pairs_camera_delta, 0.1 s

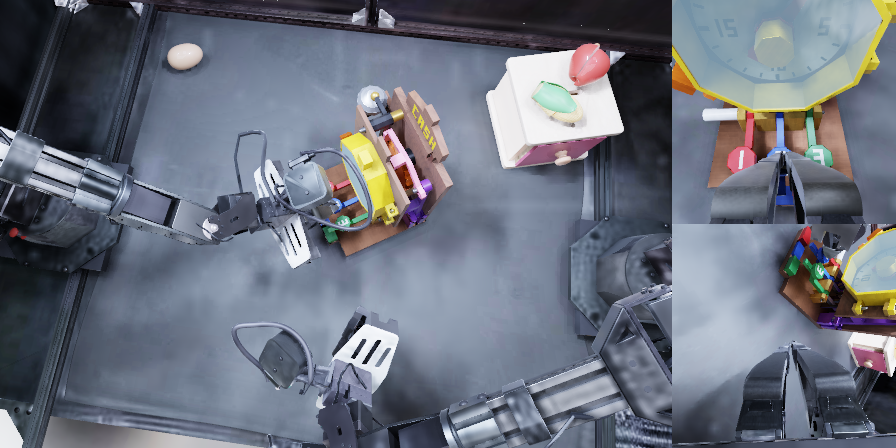R 33 125 593, 5 -50 86, 40 -78 -48, 0. L -7 -27 665, 70 -15 69, 39 90 -20, 0. Camera 718, -1 -23 -97

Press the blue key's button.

R: position x=+0 y=+0 z=+0 | L: position x=+6 y=+7 z=-12 rotation rx=-0.2 ry=+1.0 rz=-0.5
